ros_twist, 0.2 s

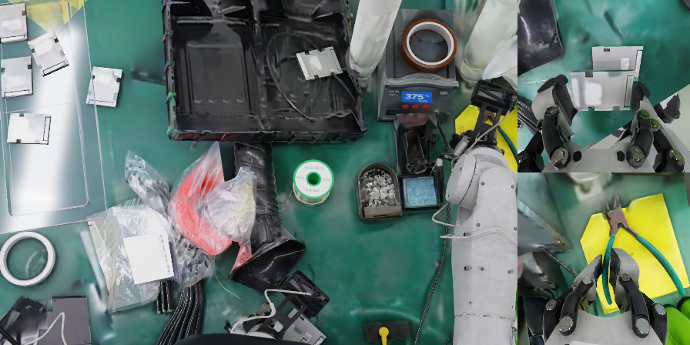R 595 -362 25, 60 -14 -79, -23 -97 0, 9. L 211 -48 51, 26 -20 -95, -59 -81 1, 77. Camera 180 -13 1294, 24 2 -97, 10 -99 0

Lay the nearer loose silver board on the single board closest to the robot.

right_twist: {linear: {x: 0.000, y: 0.000, z: 0.000}, angular: {x: 0.00, y: 0.00, z: 0.00}}
right_gripper: {position: 0.000}
left_twist: {linear: {x: 0.009, y: -0.061, z: -0.045}, angular: {x: 0.00, y: -0.06, z: -0.03}}
left_gripper: {position: 0.036}
